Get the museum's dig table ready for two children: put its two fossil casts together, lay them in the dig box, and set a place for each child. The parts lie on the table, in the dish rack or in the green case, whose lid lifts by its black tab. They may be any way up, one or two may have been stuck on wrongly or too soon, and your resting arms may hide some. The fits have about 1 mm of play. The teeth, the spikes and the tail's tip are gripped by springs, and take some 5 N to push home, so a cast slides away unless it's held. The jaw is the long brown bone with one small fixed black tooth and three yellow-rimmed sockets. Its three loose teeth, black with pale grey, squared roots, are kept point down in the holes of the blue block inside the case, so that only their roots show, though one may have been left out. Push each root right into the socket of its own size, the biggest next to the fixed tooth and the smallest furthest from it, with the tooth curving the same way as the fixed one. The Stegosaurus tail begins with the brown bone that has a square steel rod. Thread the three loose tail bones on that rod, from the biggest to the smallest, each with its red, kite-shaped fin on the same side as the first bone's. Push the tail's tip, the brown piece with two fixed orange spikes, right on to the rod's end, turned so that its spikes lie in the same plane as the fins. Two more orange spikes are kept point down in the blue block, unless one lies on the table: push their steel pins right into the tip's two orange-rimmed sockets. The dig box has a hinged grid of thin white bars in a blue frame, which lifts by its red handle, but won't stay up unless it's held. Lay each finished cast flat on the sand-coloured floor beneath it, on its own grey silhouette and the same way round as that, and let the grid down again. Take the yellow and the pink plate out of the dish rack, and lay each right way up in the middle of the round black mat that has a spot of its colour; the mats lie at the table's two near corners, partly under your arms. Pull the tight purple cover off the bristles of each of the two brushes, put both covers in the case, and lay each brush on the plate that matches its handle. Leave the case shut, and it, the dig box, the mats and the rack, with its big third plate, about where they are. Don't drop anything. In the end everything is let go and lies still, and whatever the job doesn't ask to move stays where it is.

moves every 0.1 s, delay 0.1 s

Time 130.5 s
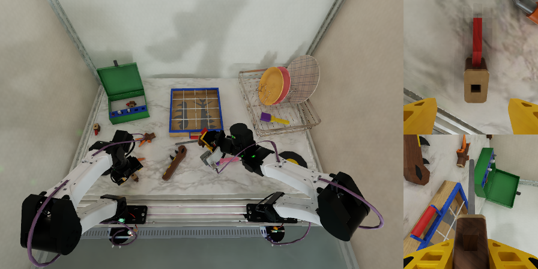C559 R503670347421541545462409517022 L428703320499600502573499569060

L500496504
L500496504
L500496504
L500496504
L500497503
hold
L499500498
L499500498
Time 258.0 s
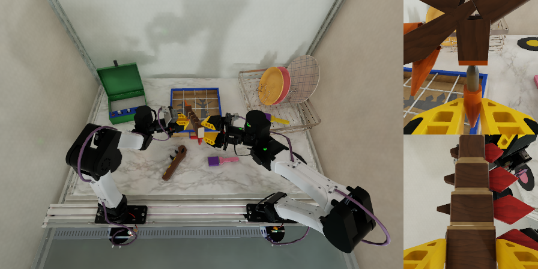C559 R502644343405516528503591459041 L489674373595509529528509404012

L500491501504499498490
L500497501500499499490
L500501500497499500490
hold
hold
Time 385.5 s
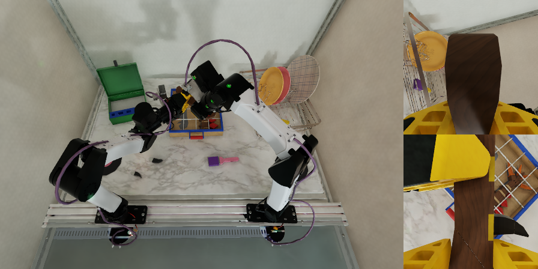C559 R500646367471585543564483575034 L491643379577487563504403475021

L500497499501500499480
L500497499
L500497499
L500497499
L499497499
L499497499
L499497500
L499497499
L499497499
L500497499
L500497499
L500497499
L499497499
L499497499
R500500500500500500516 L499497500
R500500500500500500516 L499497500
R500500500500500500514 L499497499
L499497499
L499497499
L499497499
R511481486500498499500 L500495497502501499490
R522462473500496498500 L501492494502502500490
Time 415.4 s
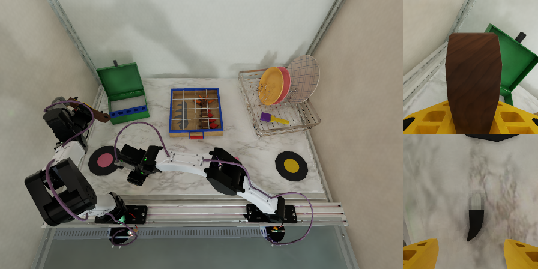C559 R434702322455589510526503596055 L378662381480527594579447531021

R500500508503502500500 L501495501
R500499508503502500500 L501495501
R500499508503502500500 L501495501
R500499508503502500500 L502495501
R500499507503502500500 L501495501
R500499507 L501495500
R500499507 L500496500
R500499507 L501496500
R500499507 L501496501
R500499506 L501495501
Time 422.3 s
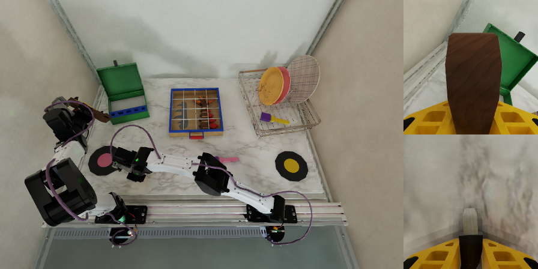C559 R430713324465593509526500597016 L378662381481527595579447531021

R500499500500500500485 L500496500
L501496501
L500496500
L500496500
L500496500
L501496501
L500496500
L500496500
L500496500
L501496500
L500496500
L500496500
L500496500
L500496500
R499481503503498504490 L531502495499509495490
R498463505505497508490 L562509489497518490490
R513446511506493511490 L585511484496525486490
R524429516506490514490 L595518480493528483490
R536418523508486516490 L591524479491527482490
R539413529510483519490 L588527479489527482490
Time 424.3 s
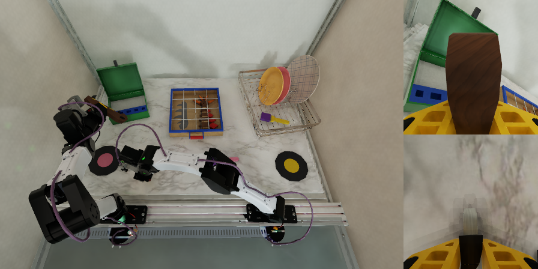C559 R440706325466594509521498598016 L401658379506523597579440509021

R547422525511480516490 L586522480491527483490
R552434518511478512490 L584514481494526484490
R555442512510476509490 L583517481493526484490
R558445510509475507490 L582520481492525484490
R559445512509475507490 L581517482493525484490
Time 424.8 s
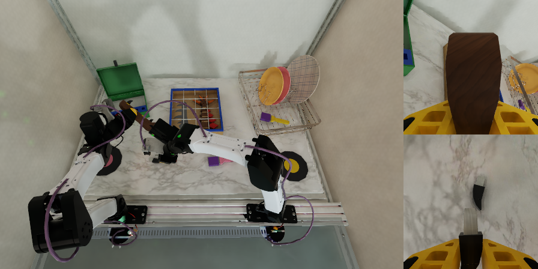C559 R464682335455588511504489599016 L436661374545523586566426486021

R562446513509474507490 L580515483493525485490
R558445522512471507490 L577507486496524485490
R553445529514467508490 L574497489499522485490
R544460541513464507490 L563495490500519487490
R536471550513461507490 L554494492500516488490
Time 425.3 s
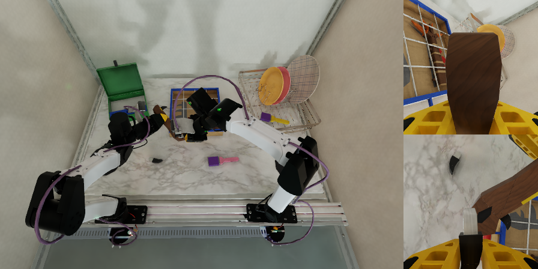C559 R491660353445583512479472594016 L471664368577516562542414471021

R527483554512459506490 L537491496502511491490
R524495554511457505490 L526491498502507493490
R511497533508461505490 L514493499503504496490
R501492511506466506490 L508496500503502498490
R487488484504476504490 L505499500
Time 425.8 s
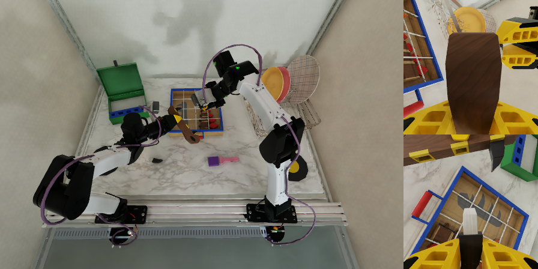C559 R500655380439579507451456575016 L480662367583509555533412466021

R477487470503485503490 L504501500500501499490
R479492469500491503490 L502504500498500500490
R483491474499494503490 L499506500496500500490
R491484486503496504490 L499506500496500501490
R495481493505496505490 L499506500497500501490
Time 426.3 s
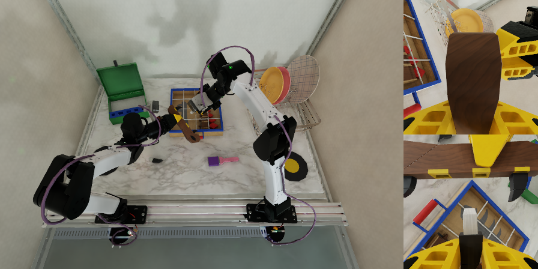C559 R495657374440580498439456566016 L480661367583508555532412465021

R496481493504497505490 L500506500497500501490
R496482493504498505490 L500506500497500501490
R496484493502499504490 L500506500497500501490
R496486493500499503490 L500506500497500501490
R496486493500499503490 L500506500497500501490
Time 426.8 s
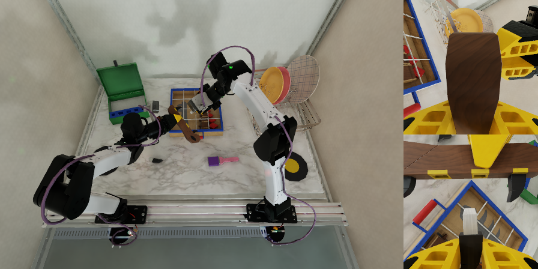C559 R495656374440580498439456566016 L480661367583508555531412465021

R496486493500499503490 L500506500497500501490
R496488493500499503490 L500506500
R496489493500499503490 L500505500
R496489493500499503490 L500504500
R497489492 L500503500
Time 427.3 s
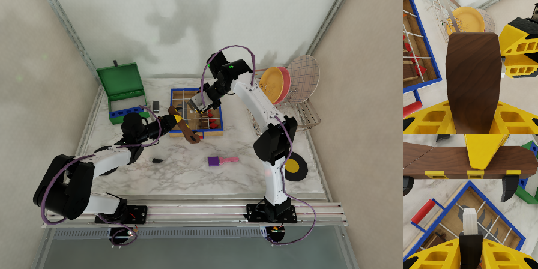C559 R495655374439579499439455565016 L480662366583509555532411466021

R497489492 L500502500
R497489492 L500502500
R497489492
R497489492
R497489492
R497489492
R497490493
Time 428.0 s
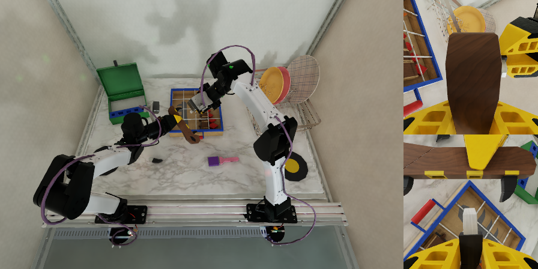C559 R495655374439579499439455565016 L480662366583510554532411467021

R497490493
R498492495
R498495497
R498497497
R498497497
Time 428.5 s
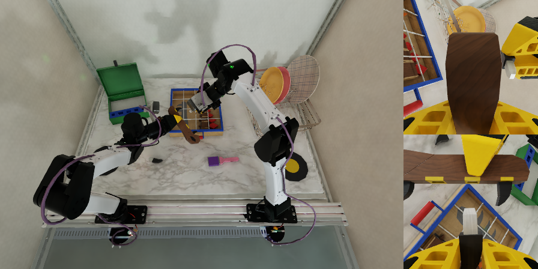C559 R495653373438579499440453565016 L480662366583510554532411467021

R498497497
R498497497
R498497497
R499497497
R499497498
R498497498
R498497498
R498497497
R492498496499499505490
R485499494498499508490 L500499500
R482504495499500508490
R480508500501500508490
R481510505502502506490
R483512508503503506490 L500498500
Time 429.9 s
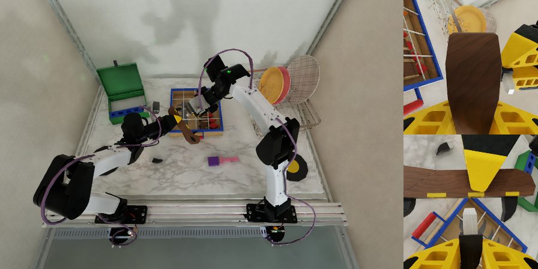C559 R491657370436576496442454567016 L480662366583510554532411468021

R484512510504504505490 L500498500
R484512510504504504490 L500498501
R487505511506502504490 L500498501
R492501510507500503490 L500498500
R495499509506500502490 L500497500
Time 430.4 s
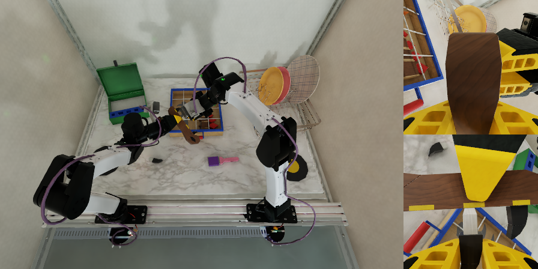C559 R487662371434575498445453569016 L480663366583511554532411468021

R497499507504501501490 L500497501
R499502505502501500490 L500498501
R500505505500502498490 L500497500
R500505505 L500498500
R500505505 L500498500
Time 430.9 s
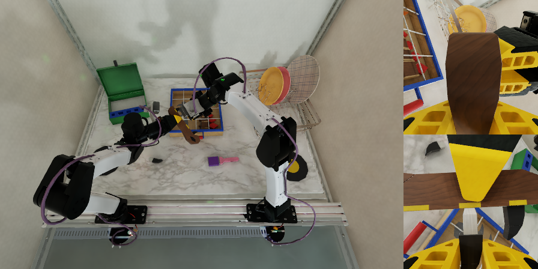C559 R486662371433574499445452568016 L480662366583511554532411468021

R500505505 L500498500
R500505505 L500498500
R500505505 L500498500
R500505505 L500498500
R500504505 L500498500
R499504504 L500498500
R499504503 L500498500
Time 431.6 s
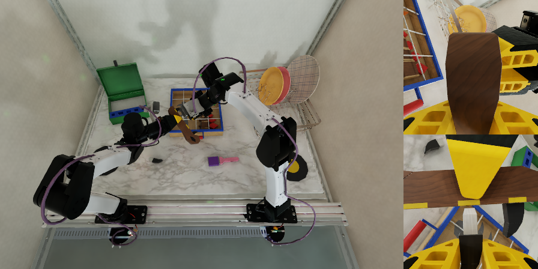C559 R487662372434575500446452569016 L480662366583511554532411468021

R499506502
R499506502 L500498500
R499506502 L500498500
R499505502 L500498500
R499504501500501498490
R500503501501502497490 L500499500
R500504501501503496490
R500505502502503495490
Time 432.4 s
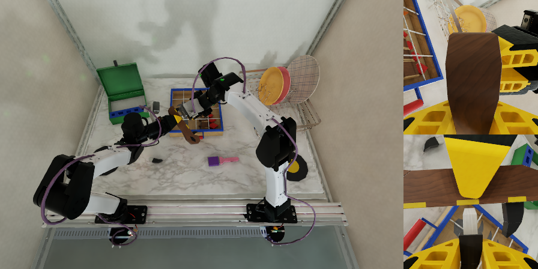C559 R487662372435576502446452569016 L480662366583511554532411468021

R501504502501503496490
R501502502
R501501502
hold
hold
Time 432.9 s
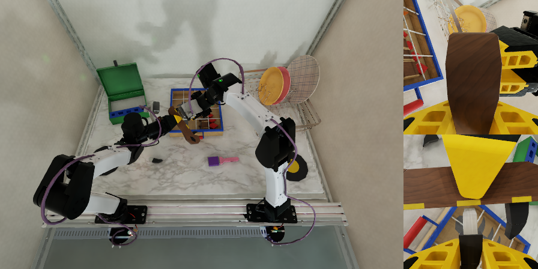C559 R487663372438578504446453570016 L480662366583511554532411468021

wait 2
R501502500
R501502500
R501502499
R501502500
R501502500
R500502500
R500502500
R500502500
R501506502498498502490
R502509505496496504490
R502510505495495506490
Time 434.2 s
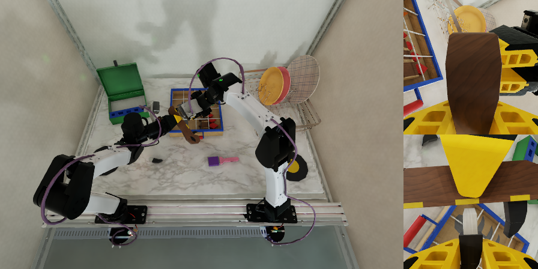C559 R487662373438578505446453570016 L480662366583510554532411467021

R501510503494494507490
R502508503494496506490
R502505502495498505490
R500504500496498503490
R500504500497497503490
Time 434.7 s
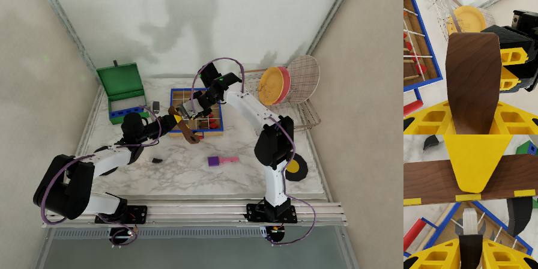C559 R487664373435576500446454570016 L480662366583510554532411467021

R499501498499498502490
R498498496501499501490
R499498496
R501498499
R501499499
R501498499
R501498499
R501498499
R501498499
R501498499
R501499499
R501499499
R501499499
R501499499
R501499499
R501498499
R500495500
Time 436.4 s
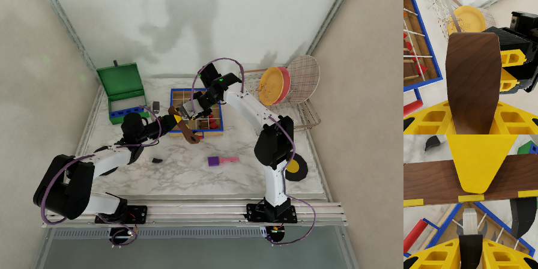C559 R487665373435576499446455571016 L480662366583510554532411467021

R500493501
R499493501
R499494501
R500495501
R500495501
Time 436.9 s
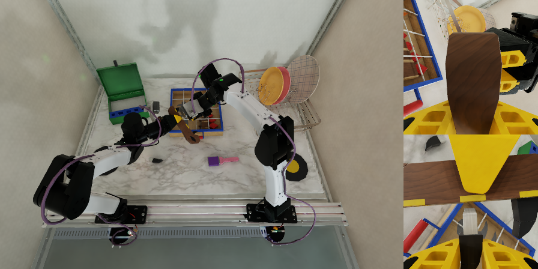C559 R487664373435576500446454570016 L480662366583510554532411467021

R500495501
R500495501
R499495501
R500495501
R500495501
R500496501
R500496501
R500496501
R500496501
R500497501
R500496500
R500496501
R502495502498500504490
R504494503496500507490 L500499500
R503494502497499506490
R502494501498498506490
R501495501499498504490
R500495500499499504490
R499497499499499502490
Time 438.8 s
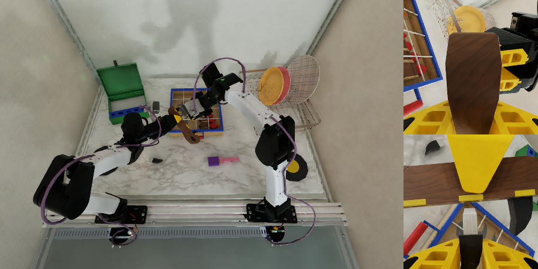C559 R487664373433574498447454571016 L480662366583510554532411467021

R497499498500499500490
R497499498
R499499499
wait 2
R497499498
R495500495500498500490
R493500493
R491500491500497500490
R493500493
R496500495
R497500497
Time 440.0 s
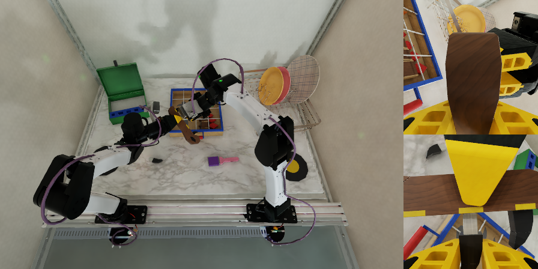C559 R485664371433574497446454570016 L481662366584510554532411467021

R497500497
R497500497
R497500497
R497500497
R498500497
R498500498
R499500498
hold
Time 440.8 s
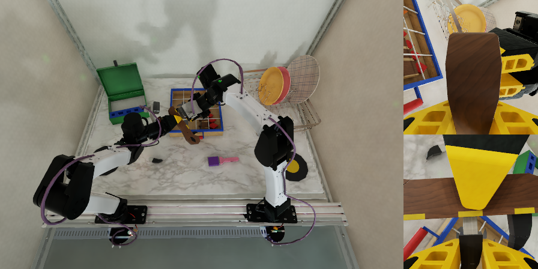C559 R485664371433574497445454570016 L481662366584511554532411468021

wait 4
R495499494500498500490
R489497489501497500490 L500498501
R482493477498493503490 L501496502501499500490
R477490468495491505490 L501493504503499499490
R473487459492489508490 L502490505504498499490
R467483449489486511490 L501488507505497499490
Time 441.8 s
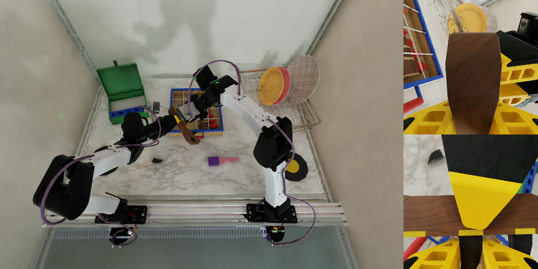C559 R482664368433574496443453568016 L481663366584511554532411468021

R468484450489486511490 L501488508505497499490
R468485451490485511490 L501489508505497499490
R486494478496493504490 L500496505502499499490
R503502505502501498490 L499501501500500500490
R502502503
R501502502
R500502501
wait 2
R500502501
R500501501
hold
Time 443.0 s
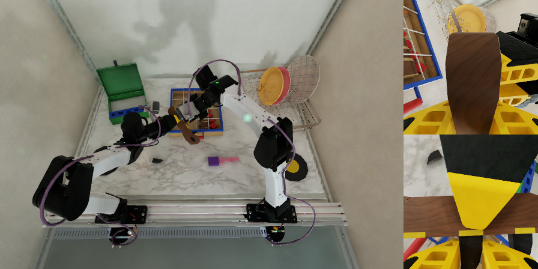C559 R482663368433575497444453568016 L480662366584511554532411468021

hold
hold
R500501501501500499514
R500501501501500499511
R500501501501500500509
hold
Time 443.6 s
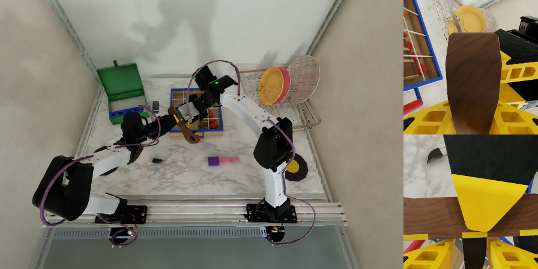C559 R482663368434575497444453568027 L480662366583511555533411468021

R501500502 L501502499
R501500502 L501502499
R519491504498499501500 L502505498
R538483507496498501500 L503508498
R533473500493506497507 L502508499
R523469490490515494507 L501510499
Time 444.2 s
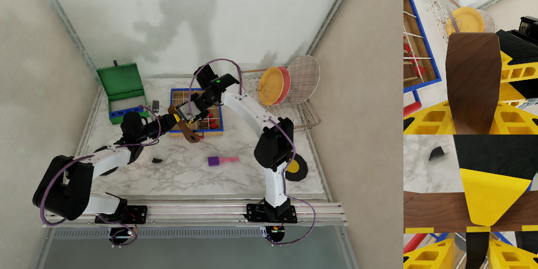C559 R485661369435576498443453567028 L480661367583509555532411466021

R495484475485524488516 L489505503498497501490
R476498466482532484513 L477500508498494502490
R465507464481538482521 L455498519498488502490
R467514469481544481514 L437495528498484502490
R469538479482547481507 L430498532497482502490
